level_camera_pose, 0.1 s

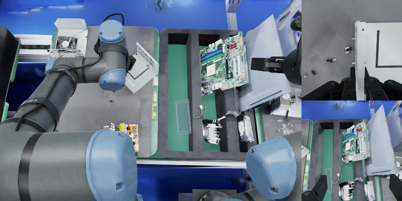R 301 548 280, 2 87 48, 100 0 -4, 88. L -112 921 417, 0 100 0, 75 0 67, 12. Camera 992, 0 95 32, 100 0 0
R575637320502587548600500496088 L472730354500600500575500567012

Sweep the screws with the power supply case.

L469730352500600500575500567011
